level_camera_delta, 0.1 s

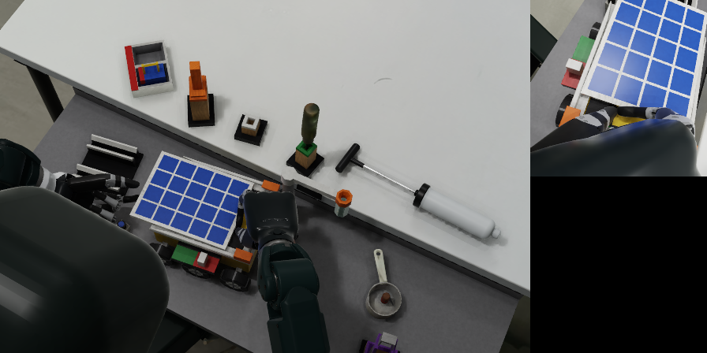R -46 1174 483, -56 81 16, 6 -15 99, 0, tips -24 106 163, -33 132 192, -35 84 132, -58 91 125, -76 101 110. L -216 1177 548, 96 5 28, -5 100 -1, 45, tips 34 76 176, 41 157 192, 45 88 133, 67 94 123, 84 103 107. Camera 1214, 0 90 44, 100 0 0

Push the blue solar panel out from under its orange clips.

R500500500500500500500 L505496498500501501506t500501500i500500500
